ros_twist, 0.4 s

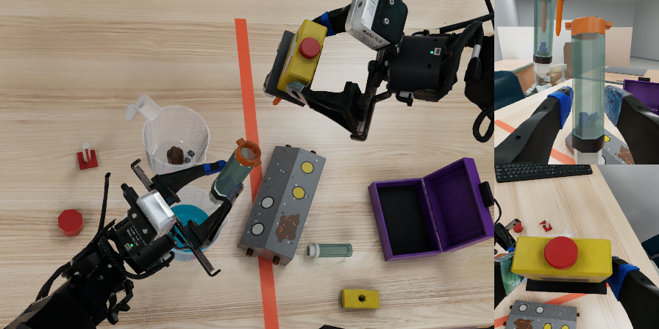R 343 16 328, 36 78 -52, 93 -35 13, 66. L 265 75 188, 51 -80 32, -84 -54 -1, 27. Camera 1 202 865, 37 -20 -91, -8 -98 18

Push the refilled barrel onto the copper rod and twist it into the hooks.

right_twist: {linear: {x: -0.041, y: 0.032, z: 0.018}, angular: {x: 0.14, y: 0.33, z: 0.16}}
right_gripper: {position: 0.025}
left_twist: {linear: {x: 0.000, y: 0.000, z: 0.000}, angular: {x: 0.00, y: 0.00, z: 0.00}}
left_gripper: {position: 0.000}
